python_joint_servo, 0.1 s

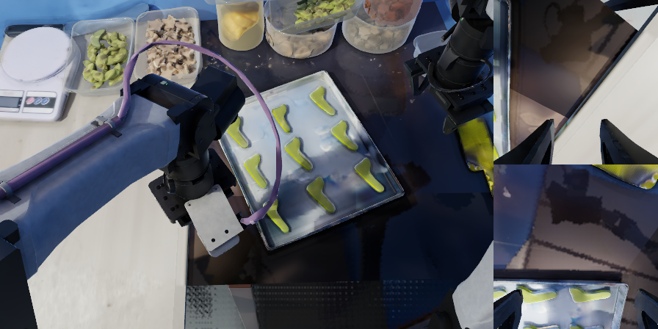R joints -14 111 89 -68 0 61, 351 -338 106, -1 0 -100, -97 -26 0, 79. L joints -38 103 76 -66 0 117, 247 58 96, -3 3 -100, -43 90 4, 32. Camera -3 -3 688, 47 -3 -88, -15 -99 -5
right.servo_j([-0.243, 1.934, 1.551, -1.194, 0.000, 1.063])
right.gripper.move(0.079)
left.servo_j([-0.659, 1.792, 1.320, -1.143, 0.000, 2.035])
left.gripper.move(0.032)

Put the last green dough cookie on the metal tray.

right.gripper.move(0.080)
left.servo_j([-0.652, 1.757, 1.319, -1.147, -0.003, 2.033])
left.gripper.move(0.033)
